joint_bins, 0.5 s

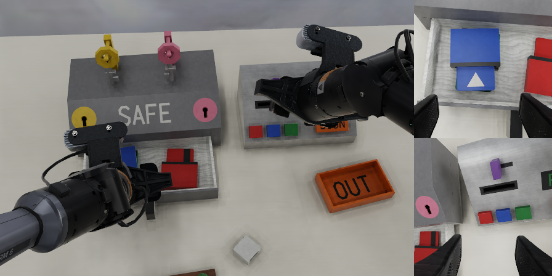R joints 16 101 -72 3 34 31, 404 -105 166, 49 23 -84, -9 -95 -31, 46. L joints -38 95 -46 45 30 -79, 325 162 86, 52 7 -85, 13 -99 0, 72. Camera -16 37 729, 55 -2 -84, -4 -100 0

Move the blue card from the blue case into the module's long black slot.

128 128 129 128 127 128 119 141 143 115 130 123 134 188
